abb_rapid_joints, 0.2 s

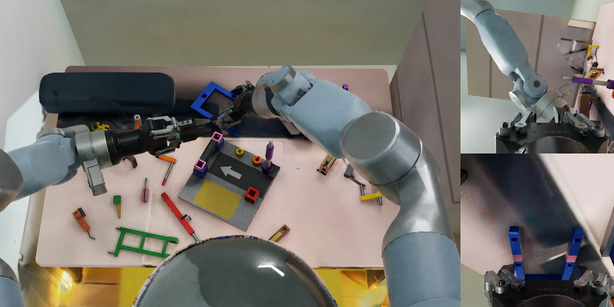R joints 10 81 -100 29 -85 4 25, 708 -49 7, 43 48 -77, -75 66 0, 88. L joints -19 -71 124 -49 16 -38 -76, 553 -4 203, 15 -99 -2, -12 0 -99, 28. Camera 5 8 1215, 43 -5 -90, -11 -99 0
T_ROB_R: MoveAbsJ [9.9,80.7,-99.8,28.6,-85.2,4.3,25.2], vmax, fine, tool0;
T_ROB_R: g_MoveTo 87.9;
T_ROB_L: MoveAbsJ [-18.8,-71.0,123.7,-49.3,15.8,-37.9,-75.8], vmax, fine, tool0;
T_ROB_L: g_MoveTo 28.0;

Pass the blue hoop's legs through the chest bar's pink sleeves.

T_ROB_R: MoveAbsJ [10.2,80.6,-99.6,29.0,-85.1,4.5,25.1], vmax, fine, tool0;
T_ROB_R: g_MoveTo 46.9;
T_ROB_L: g_MoveTo 29.3;
